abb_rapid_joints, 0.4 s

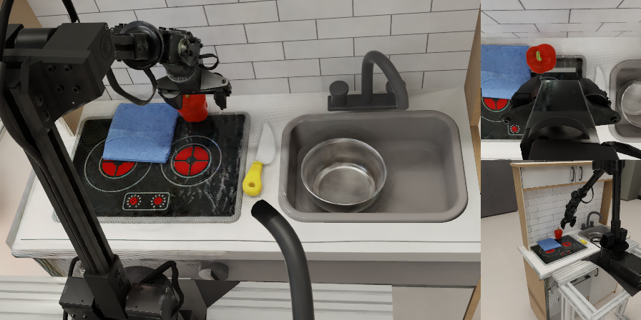R joints -4 12 33 6 26 -9, 329 -15 152, 33 2 -94, 0 -100 -2, 56. Camera -196 -227 754, 56 20 -80, 10 -98 -17
MoveAbsJ [-4.4,11.7,32.5,6.0,26.4,-9.0], vmax, fine, tool0;
g_MoveTo 55.6;

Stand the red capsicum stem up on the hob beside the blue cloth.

MoveAbsJ [-0.5,12.4,31.1,3.5,26.0,-5.1], vmax, fine, tool0;
g_MoveTo 56.0;
